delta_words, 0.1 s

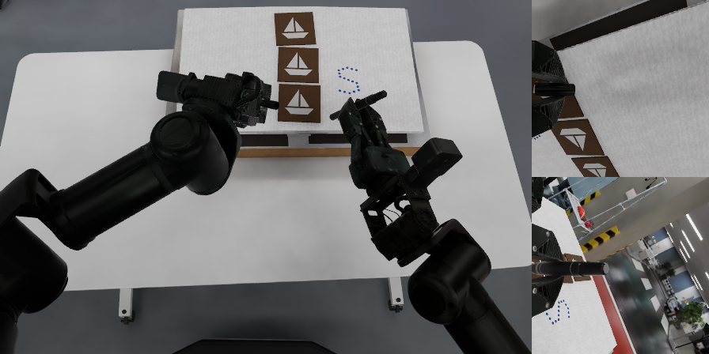R 162 634 382, -18 18 97, 90 44 8, 15. L 5 714 432, 30 84 46, 18 -52 83, 16. Camera 867, 1 93 36, 100 -1 0

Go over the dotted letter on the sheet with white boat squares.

R left 1 up 7 near 28 tipaway 4 tipleft 5 close 15 L right 23 up 4 near 24 tipnear 3 ccw 1 tipright 4 close 16
